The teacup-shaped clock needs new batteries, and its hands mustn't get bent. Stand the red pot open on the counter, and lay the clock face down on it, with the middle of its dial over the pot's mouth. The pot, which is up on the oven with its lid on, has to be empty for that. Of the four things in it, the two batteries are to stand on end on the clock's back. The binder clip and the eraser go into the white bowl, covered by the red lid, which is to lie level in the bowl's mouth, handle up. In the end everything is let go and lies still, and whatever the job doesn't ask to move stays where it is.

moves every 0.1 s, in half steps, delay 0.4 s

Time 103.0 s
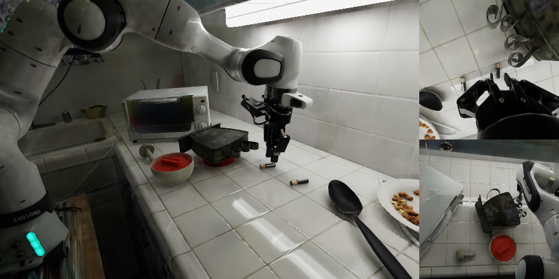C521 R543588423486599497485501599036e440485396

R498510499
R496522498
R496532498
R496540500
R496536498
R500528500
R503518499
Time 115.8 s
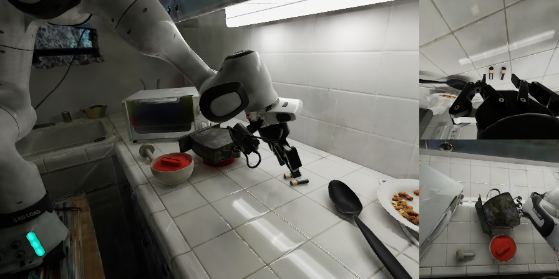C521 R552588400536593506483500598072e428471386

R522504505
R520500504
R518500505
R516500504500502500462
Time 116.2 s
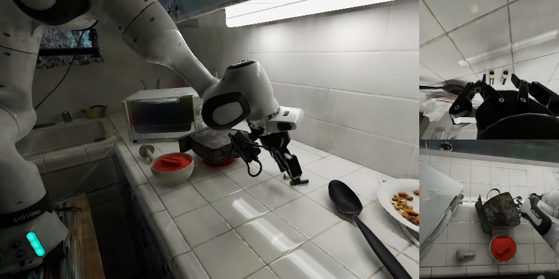C521 R553593400536593506483500599072e431473387

R516502504500502500462
R514502503500502500460
R510504503500502500460
R504504502500502500460
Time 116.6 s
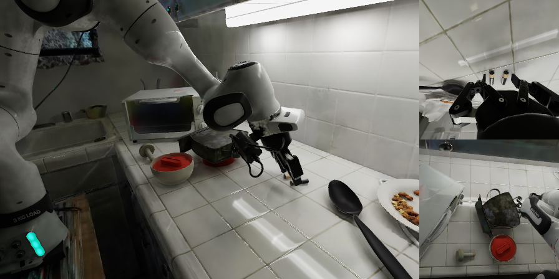C521 R553593400537593506483500599070e432474387

R499502502500502500461
R497500501500502500471
R497500501499502502473
R496500500499502502473
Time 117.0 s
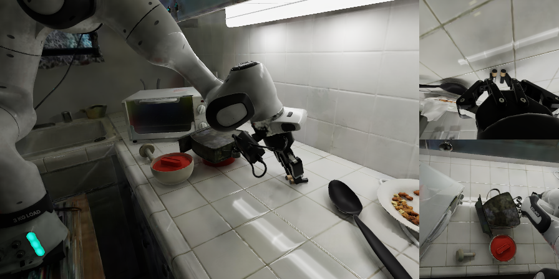C521 R556593400537593506483500599029e433475387

R496500498499500502473
R497500496
R497500494
R496500495
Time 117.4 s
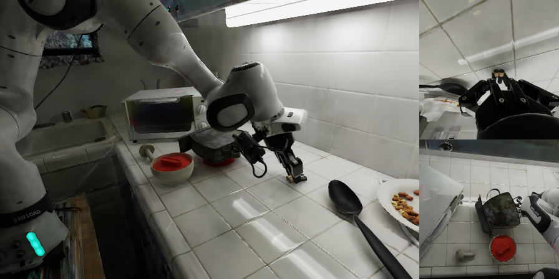C521 R556593401537593506484500599028e433475388

R497500496
hold
hold
hold
R494480499
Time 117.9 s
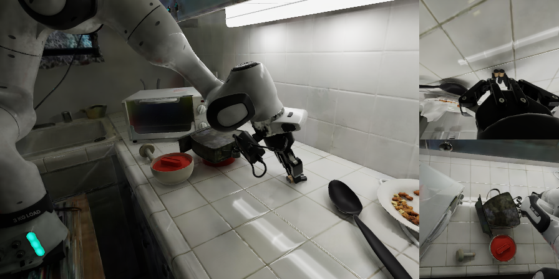C521 R556593401537593506484500599028e433475388

R490462497
R480426499502500501490
R473392499504502502490
R449376507512512511490
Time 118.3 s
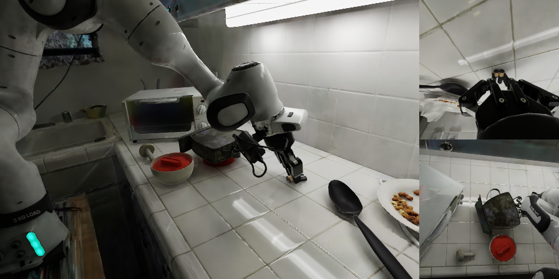C521 R556593401537593506484500599028e432474388

R424372511522522523490
R393384522535536537490
R375394531545548547490
R369408537550554554490
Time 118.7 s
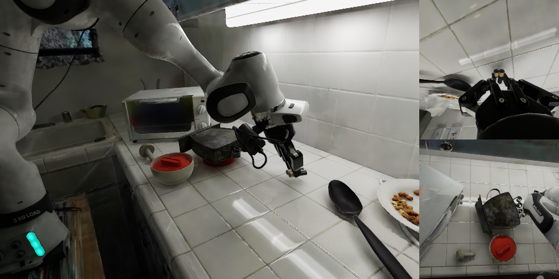C521 R554584400534594506485499599028e428470387

R372418540553558558490
R386432548552560560490
R397442556551562561490
R417454567548562562490
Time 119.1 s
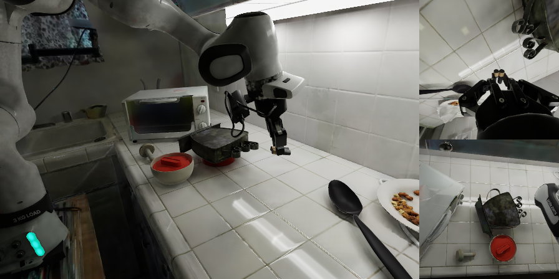C521 R539568405515597520508479597028e418463384

R428464575548560564490
R440472579548560567490
R447476583547560568490
R451482583546562570490
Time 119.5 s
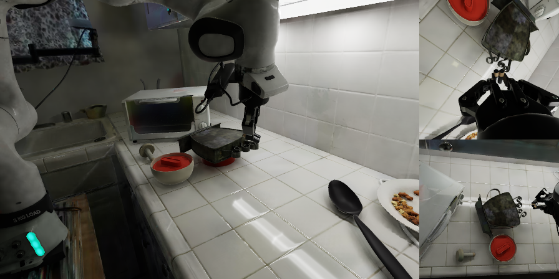C521 R522560413493590544545464582028e412460381

R451488583546562570490
R449492579545560569490
R448494576545558569490
R454504561537550558490
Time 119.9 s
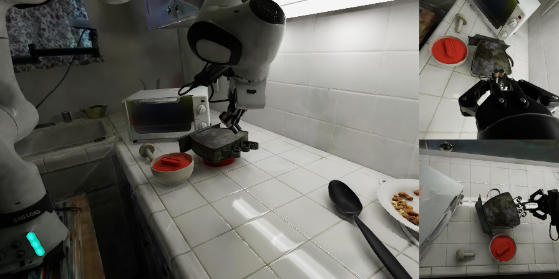C521 R512555425481571568577468555028e413460380

R460514549528542549490
R473528529517530532490
R484538514509520521490
R494536503503514511490
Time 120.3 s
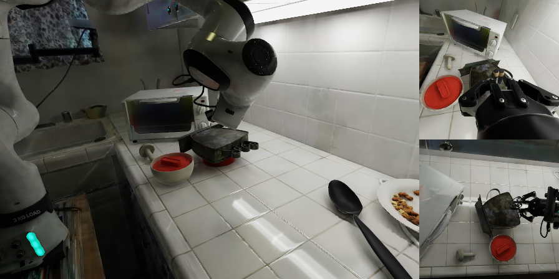C521 R505554438482547587596488526028e414460380

R501534498501510507490
R505524498500508504490
R506518497499508502490
R508512498499508502490
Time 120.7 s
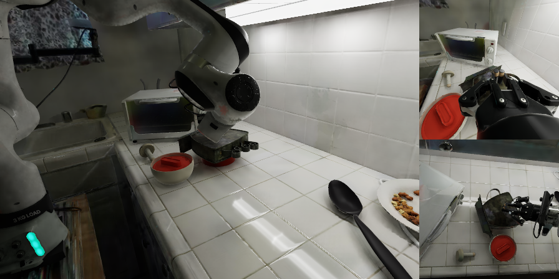C521 R501558442484538591598499517028e414461380

R508510498500508500490
R508508498500508500490
R508510498500508500490
R505510498497506501490
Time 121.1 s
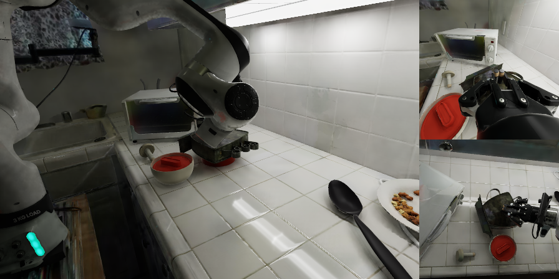C521 R501560442484537591599500517028e415461380

R504510497
R502506501
hold
hold
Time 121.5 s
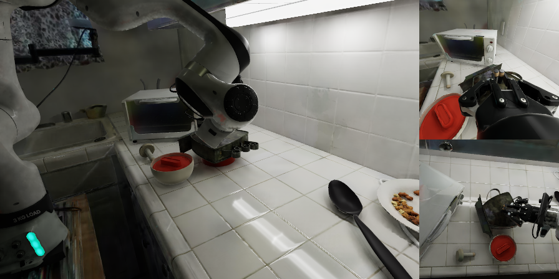C521 R501560441486537592599501515028e415461380

hold
hold
hold
R498500499
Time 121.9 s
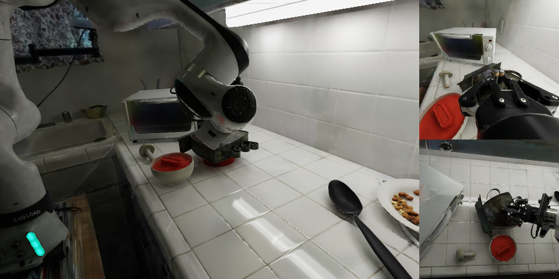C521 R502561441487538592599501514028e415461379

R498504499
R498508499
R498514499
R500518500
R500522500
R502518501
R502516501
R502512501
R504508502
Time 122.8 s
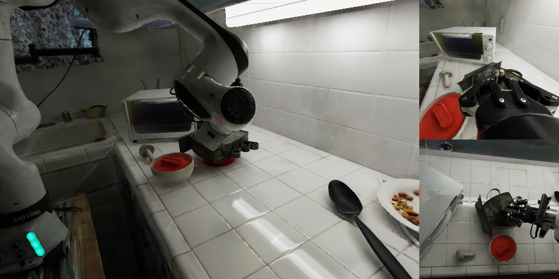C521 R501563441487538592599502513028e416461380

R504506502
R504506502
R504506502502500496518
R504506502502500496518
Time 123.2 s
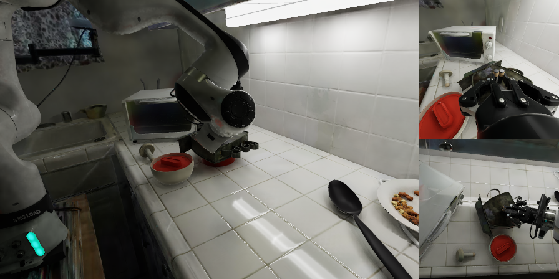C521 R501564441487538592599502513028e416462380

R502504501502500496518
R500504500501498498511
hold
hold
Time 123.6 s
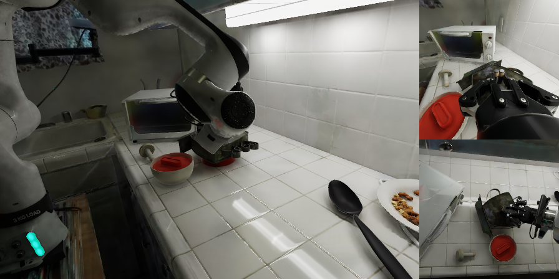C521 R501564441487538592599502513035e417462380

hold
hold
hold
R503492486
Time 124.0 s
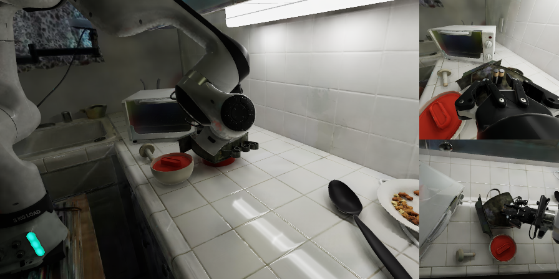C521 R501565441487537592599501513046e417462379

R503486472
R508476447
R507466427
R503450409
R503440397
R498440410498498504540
R494444426498498504540
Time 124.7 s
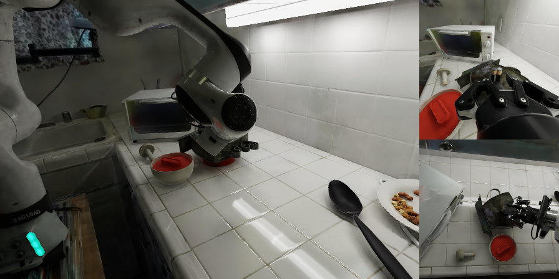C521 R504564437489537592599500512046e417462378

R487458457497496505539
R483470477498496508530
R482480491498496508520
R482486495498496508511
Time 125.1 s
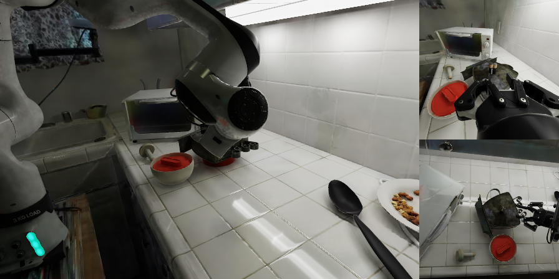C521 R506557423490537592599497512058e416462375

R483486493498496508500
R483486493498496508500
R486488492499498506500
R491490495
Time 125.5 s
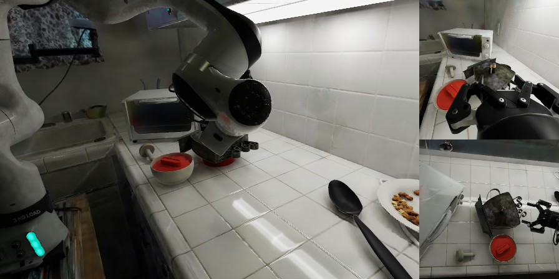C521 R506555421490537592599497512088e415461374

R495494497
R497498501
R496502503
R498504504
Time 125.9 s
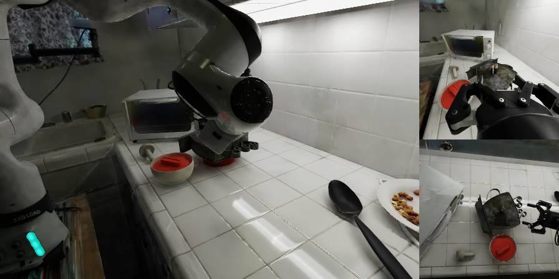C521 R505554421488537592599500513088e415461374

R499504502
hold
hold
hold
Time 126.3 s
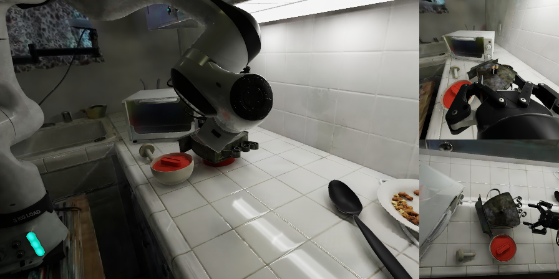C521 R504553421487537592599501514088e414461374

hold
hold
hold
hold
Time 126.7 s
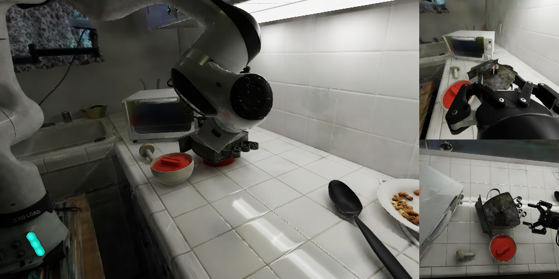C521 R504553421487537592599501514088e414461374

hold
hold
hold
hold
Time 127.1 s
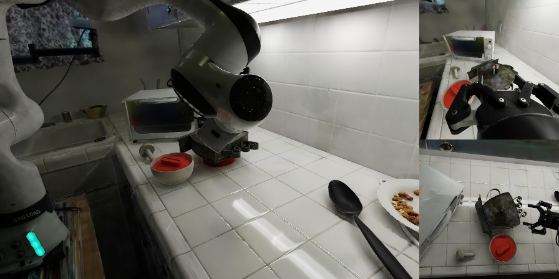C521 R504554421487537592599501513088e414461374

hold
hold
hold
hold
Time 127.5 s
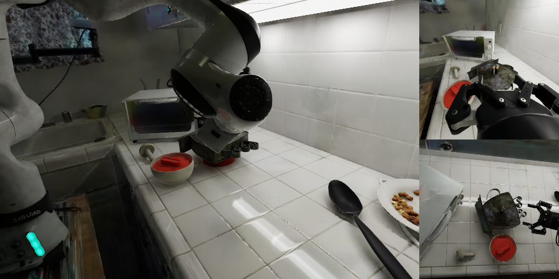C521 R504554421487537592599501513088e414461374

done
